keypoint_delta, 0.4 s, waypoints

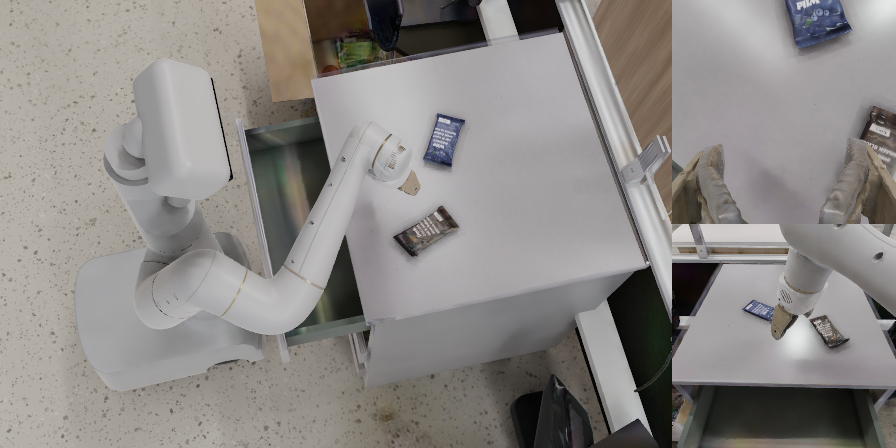R 127 1686 694, 17 96 20, 82 -3 -57, 95. Camera 1769, 0 94 33, 100 0 0

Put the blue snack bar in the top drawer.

R609517601479501492514494540
